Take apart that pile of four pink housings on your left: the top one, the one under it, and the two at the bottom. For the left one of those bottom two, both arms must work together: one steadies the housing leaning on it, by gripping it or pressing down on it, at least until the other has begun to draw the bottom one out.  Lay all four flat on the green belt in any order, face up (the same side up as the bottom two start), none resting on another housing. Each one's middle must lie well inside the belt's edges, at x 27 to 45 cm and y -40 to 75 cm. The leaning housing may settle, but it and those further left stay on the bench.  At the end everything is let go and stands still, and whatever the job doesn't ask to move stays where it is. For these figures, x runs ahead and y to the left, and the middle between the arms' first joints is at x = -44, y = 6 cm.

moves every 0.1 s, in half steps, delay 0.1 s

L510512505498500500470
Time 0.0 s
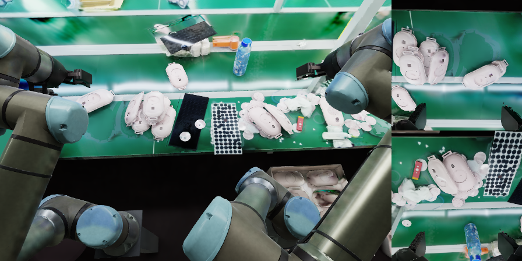C560 R594636378495588547400497495088 L412635369497589546400499495087

L519524512496500500470
L544558525488500499471
L561582537482498499486
L581606546472498500500
L585612549468498500500
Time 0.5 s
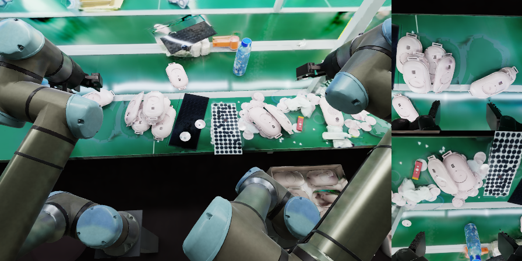C560 R594636378495588547400497495088 L419644373497592540400499495057

L590618549462498499500
L590614549462498497500
L590614551460498497500
L589614549462498499500
L585620547464498499500
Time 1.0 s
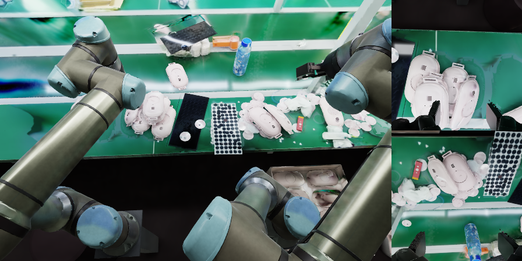C560 R594636378495588547400497495088 L441673385498600509400499494057

L583624541466498499500
L566624529468498498500
L553622518468498498500
L528592504478500498500
L514564499486500499500
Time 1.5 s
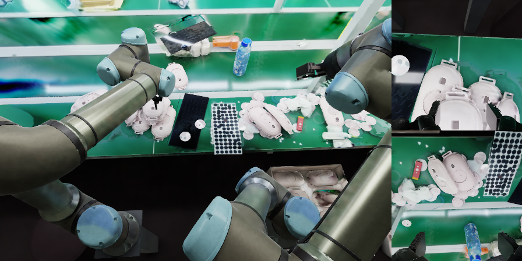C560 R594636378495588547400497495088 L456701392499599483400498493057

L502526496
L500512498
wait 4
L500512496
L500524494
L501544488
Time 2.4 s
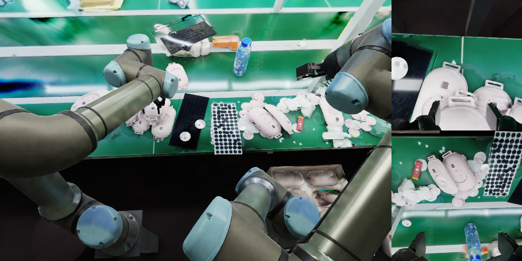C560 R594636378495588547400497495088 L457706392499598479400498493057

L501554484
L501552484
L501542490
L502522496
L502510498
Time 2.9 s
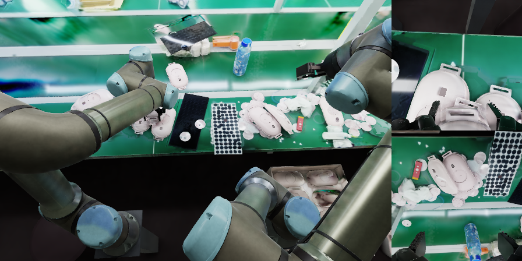C560 R594636378495588547400497495088 L457717389499598479400498493057

hold
hold
hold
L500502498500502500460
L500500498500502500460
L500500500500500500460
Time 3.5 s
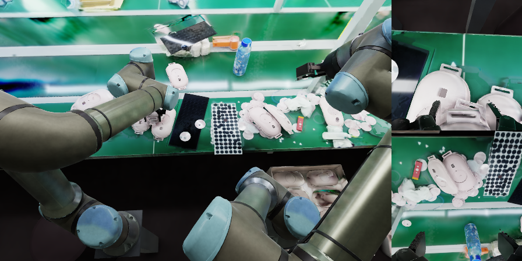C560 R594636378495588547400497495088 L457718389499598479400498494049

L500498502500500500460
L498482502500500500464
L498466504502500500464
L484440525506500500464
L470426546508500499490
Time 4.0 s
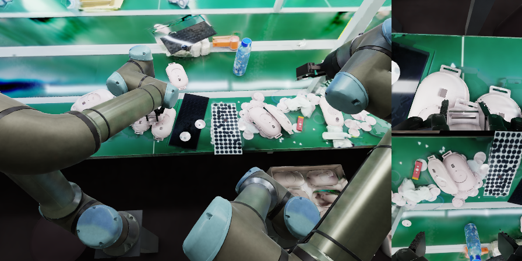C560 R594636378495588547400497495088 L457714389499598479400498494037

L443444586510502499490
L425474609510502499490
L412504628512502501490
L410508631512502499490
L409512633514500499490
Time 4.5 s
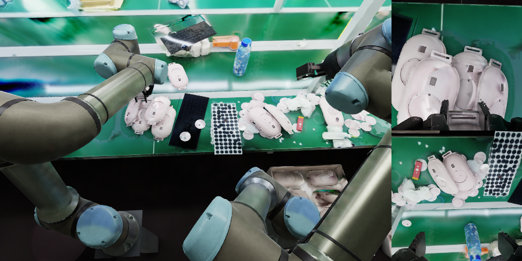C560 R594636378495588547400497495088 L443706410499599487400499495037

L409512633514502499490
L410516631512502501490
L410516631510502499490
L414532624508500499490
L421550612508500499490
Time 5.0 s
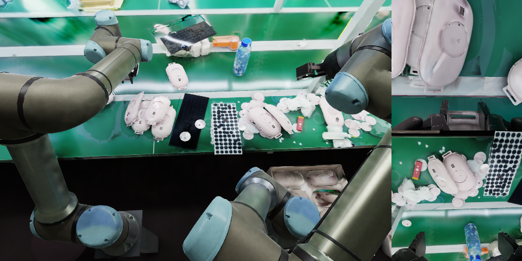C560 R594636378495588547400497495088 L422709440500600497400500496037

L448582576
L469602544
L489604513
L492594503
L496564500
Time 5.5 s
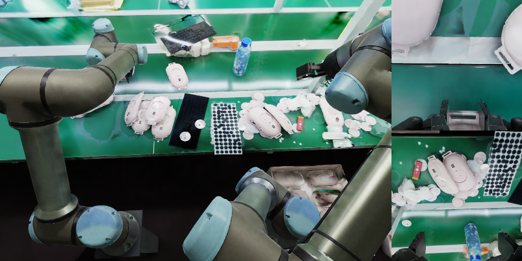C560 R594636378495588547400497495088 L413728454500600500400500496037

L498544498
L498520500
L498510498
hold
hold
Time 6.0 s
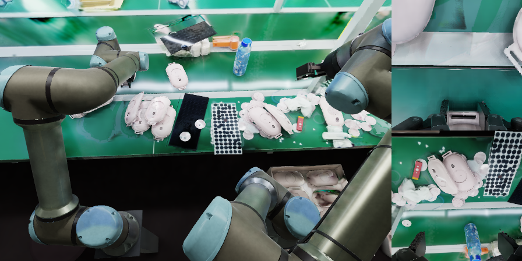C560 R594636378495588547400497495088 L413736454500600500400500496037

hold
L498500500500500500520
L498500500500500500520
L498482500500500500520
L500462500500502500514
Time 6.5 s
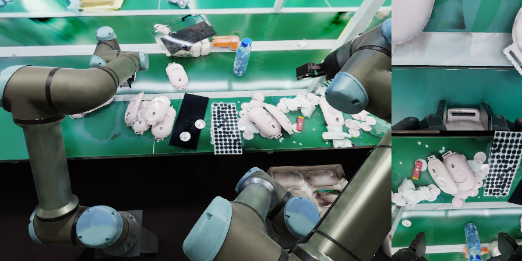C560 R594636378495588547400497495088 L413736454500600500400500496049

L507414492496506500500
L513378483494508500500
L538374449492512499500
L558394418490514499500
L579438382488516499500
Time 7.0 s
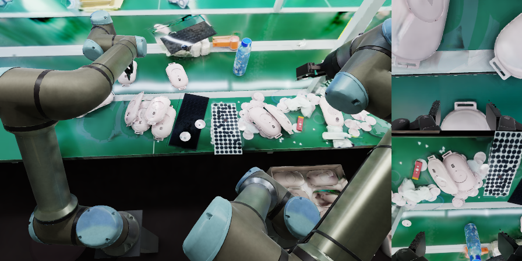C560 R594636378495588547400497495088 L417715448500600495400500502057

L588464370488516497500
L593488359488514497500
L595488361488514497500
L593492359488514499500
L595492361490514499500
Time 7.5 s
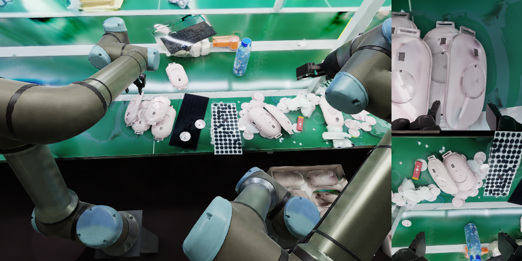C560 R594636378495588547400497495088 L436709418501599486401503513057

L587504366492512499500
L582514372492510499500
L553526412494506500500
L532532446496504500500
L509522483
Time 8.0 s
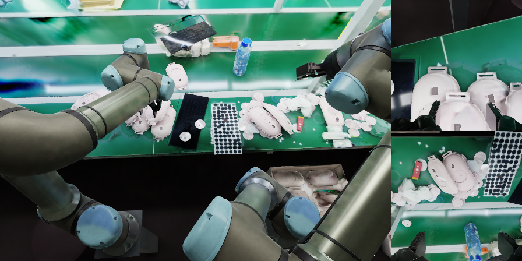C560 R594636378495588547400497495088 L453711391500598479402504521057

L505512490
L502500500
hold
L500512498
L500526494
L501546490
L501556488
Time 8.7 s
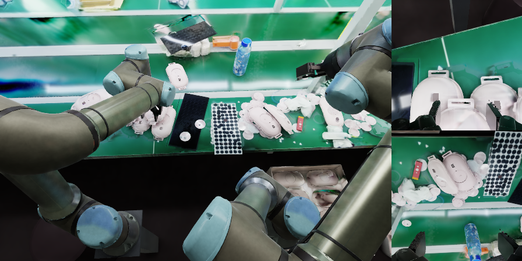C560 R594636378495588547400497495088 L454716389500598479402504522057

L501552488
L501542490
L502522494
L502510496
hold
